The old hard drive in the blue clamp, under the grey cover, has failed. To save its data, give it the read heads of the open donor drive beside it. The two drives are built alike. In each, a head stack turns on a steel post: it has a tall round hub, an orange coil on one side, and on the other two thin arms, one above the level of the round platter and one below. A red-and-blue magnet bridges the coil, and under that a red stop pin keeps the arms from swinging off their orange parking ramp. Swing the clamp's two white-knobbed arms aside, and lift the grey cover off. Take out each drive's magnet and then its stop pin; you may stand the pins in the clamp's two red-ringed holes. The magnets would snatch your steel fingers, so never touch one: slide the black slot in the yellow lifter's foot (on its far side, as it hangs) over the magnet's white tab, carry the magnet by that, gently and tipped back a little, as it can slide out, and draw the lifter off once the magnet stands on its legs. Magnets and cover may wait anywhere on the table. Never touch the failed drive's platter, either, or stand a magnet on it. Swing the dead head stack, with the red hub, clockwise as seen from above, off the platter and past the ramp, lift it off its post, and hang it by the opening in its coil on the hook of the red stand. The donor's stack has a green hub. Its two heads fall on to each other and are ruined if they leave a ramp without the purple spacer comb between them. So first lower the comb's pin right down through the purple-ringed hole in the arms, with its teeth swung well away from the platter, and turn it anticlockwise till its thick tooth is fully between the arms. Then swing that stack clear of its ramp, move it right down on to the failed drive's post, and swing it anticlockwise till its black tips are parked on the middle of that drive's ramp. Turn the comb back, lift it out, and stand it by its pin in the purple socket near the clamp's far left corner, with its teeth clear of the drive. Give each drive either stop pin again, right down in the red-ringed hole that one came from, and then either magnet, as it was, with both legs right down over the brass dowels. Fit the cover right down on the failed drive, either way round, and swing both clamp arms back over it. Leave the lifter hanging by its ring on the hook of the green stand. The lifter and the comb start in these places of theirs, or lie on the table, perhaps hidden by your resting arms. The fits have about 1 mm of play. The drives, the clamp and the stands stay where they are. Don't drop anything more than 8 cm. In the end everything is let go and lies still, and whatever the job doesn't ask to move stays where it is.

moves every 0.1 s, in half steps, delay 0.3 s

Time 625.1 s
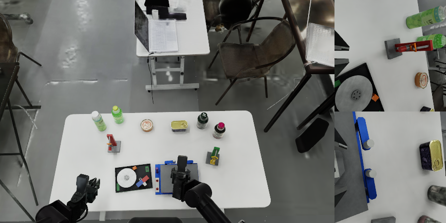C561 R519835350511580558599499484047e566771255 L411823333518566573597500476012e362729240

R511486534504536499500
R509486534504536499500
R510486532504536501500e460488539
R508490531504536501495e463484543
R508490531505532497495
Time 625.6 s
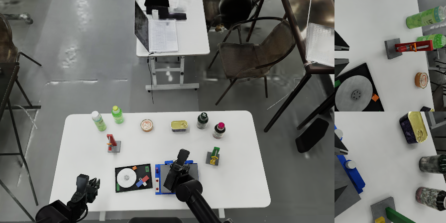C561 R522832358530578555588499453038e554772258 L411823333518566573597500476012e362729240

R499504518502516499500
R498516508
R503530503498502499488
R501536502500502500488e499490518
R502522494500486500490e536496504
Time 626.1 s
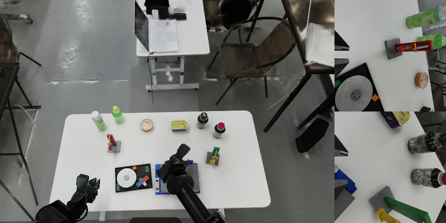C561 R524832364542577548575500434034e545770266 L411823333518566573597500476012e362729240

R509504490501470496500
R513498485501464498500
R508502479500462500500
R512502479501462498500
R514502479499464498500
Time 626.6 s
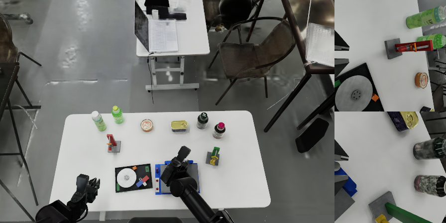C561 R524836363536577553583500444021e551769266 L411823333518566573597500476012e362729240

R516504480499464498500
R518502482499464498500
R519502483499464498500
R521502485499462498500
R522500490501462498500
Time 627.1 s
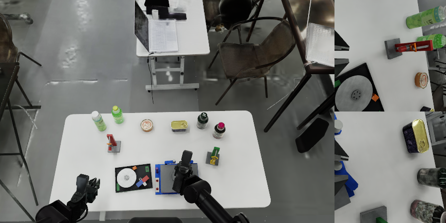C561 R526837359516576563597501475021e569767261 L411823333518566573597500476012e362729240

R524498490501464496500
R525498493501464496500
R524498494501464498500
R526498497499464498500
R526498497499464496500
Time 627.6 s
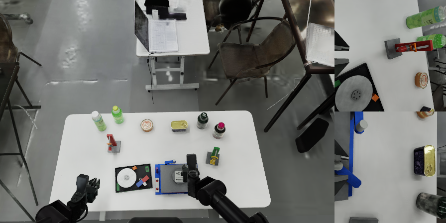C561 R529837356493577564600500510021e583761260 L411823333518566573597500476012e362729240

R527498501501464496500
R526498503501464498500
R520498504501480498500
R509496505502494499500
R497470503502502501516
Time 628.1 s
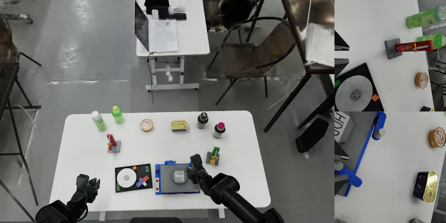C561 R532837354472577558590500543021e591753262 L411823333518566573597500476012e362729240

R496442501500506500516
R468450516502490501512
R442476529502472501500
R447492525500476500500
R449494527500478500500
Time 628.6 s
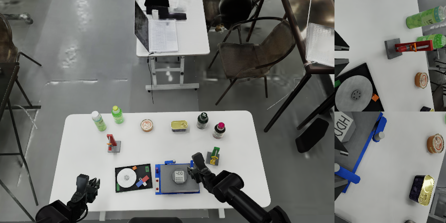C561 R533832355470577556588500548034e594750263 L411823333518566573597500476012e362729240

R442498529500472500500
R444496528502476501500
R446496528502474499496
R438500528501470498500
R447496526500478500500
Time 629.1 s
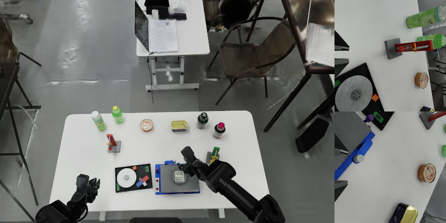C561 R519830361457577547574500567036e587749273 L411823333518566573597500476012e362729240

R474506518502490501500
R496520507e482514499
R500534500498500499489e479520494
R497538497498502501489
R494524484499510502490
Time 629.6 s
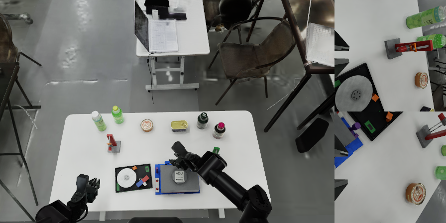C561 R508831366450577540561499579033e578749280 L411823333518566573597500476012e362729240

R492510469499516502495
R489504459499518502500
R485502458499520502500
R476502460497522503500
R471502465497522503500
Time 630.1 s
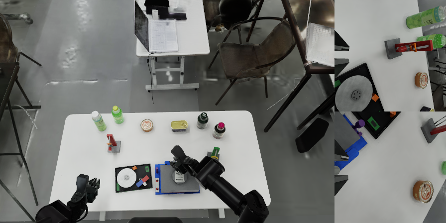C561 R508836363453577544567498574021e577753277 L411823333518566573597500476012e362729240

R466500472497520503500
R462500473497520503500
R460500480499520502500
R456500486499520502500
R472500490499514502500
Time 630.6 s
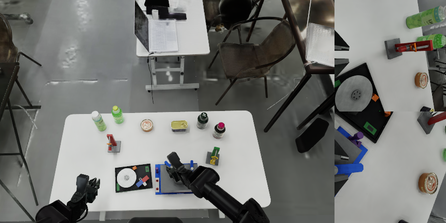C561 R504837356463577552581499559021e576759270 L411823333518566573597500476012e362729240

R489500495
R501470498498500501516
R502438501500498500516
R502448509502500501512
R502478507
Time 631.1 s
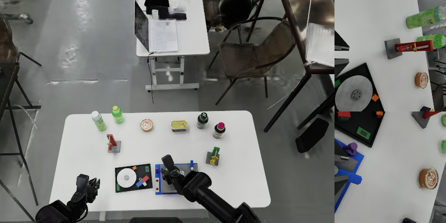C561 R498837353469577556587500549023e572763268 L411823333518566573597500476012e362729240

hold
hold
hold
R520484481500500500534
R539472463500500500534
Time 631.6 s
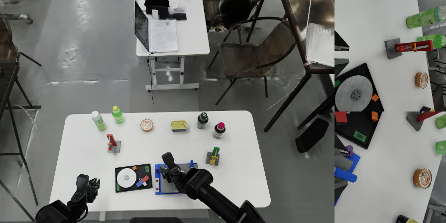C561 R498830354469577556587500549036e575761268 L411823333518566573597500476012e362729240

R547472459500500500524
R530484473500500500507
R523486477
R521486477
R524486480
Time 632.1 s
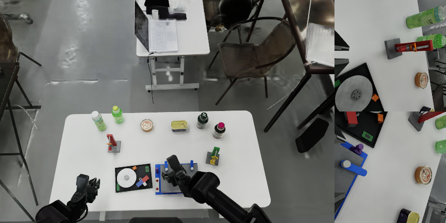C561 R505825348469577556587500549069e582759264 L411823333518566573597500476012e362729240

R519490483
R515490485
R512492487
R512494489
R511494491
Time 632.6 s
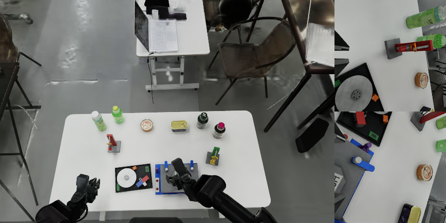C561 R510822343469577556587500549070e588757260 L411823333518566573597500476012e362729240

R509494490
R508494492
R505498495
hold
hold
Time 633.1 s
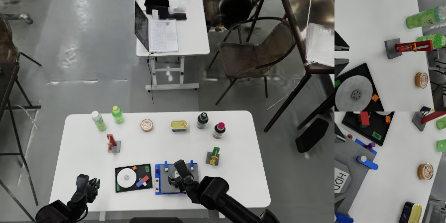C561 R512820341469577556587500549070e591755258 L411823333518566573597500476012e362729240

hold
hold
hold
hold
hold
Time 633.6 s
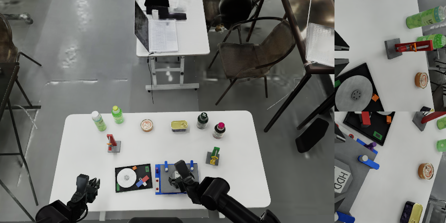C561 R513820340469577556587500549070e592755258 L411823333518566573597500476012e362729240

hold
hold
hold
hold
hold
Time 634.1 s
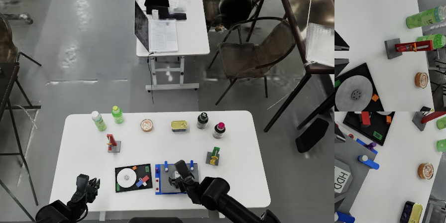C561 R513820340469577556587500549070e592755258 L411823333518566573597500476012e362729240

hold
hold
hold
hold
hold
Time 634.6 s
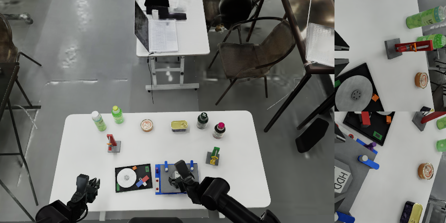C561 R513820340469577556587500549070e592755258 L411823333518566573597500476012e362729240

done
